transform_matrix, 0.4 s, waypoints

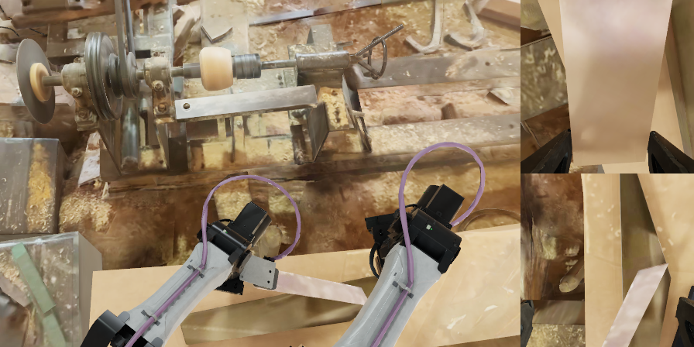R 200 -325 202, 6 -6 -100, -99 -8 -6, 90. L 211 -26 88, -3 2 -100, -97 24 3, 49. Camera 80 -78 1011, 36 -3 -93, -7 -100 0
right matrix: 0.081 -0.995 0.065 0.200 -0.995 -0.084 -0.057 -0.325 0.062 -0.060 -0.996 0.202; gripper: 0.090
left matrix: -0.239 -0.971 -0.027 0.211 -0.971 0.239 0.024 -0.026 -0.017 0.032 -0.999 0.088; gripper: 0.049

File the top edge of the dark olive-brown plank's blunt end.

right matrix: 0.084 -0.996 0.041 0.186 -0.996 -0.084 0.016 -0.273 -0.012 -0.042 -0.999 0.188
left matrix: -0.028 -0.999 -0.015 0.211 -0.995 0.029 -0.100 0.035 0.101 0.012 -0.995 0.111; gripper: 0.007
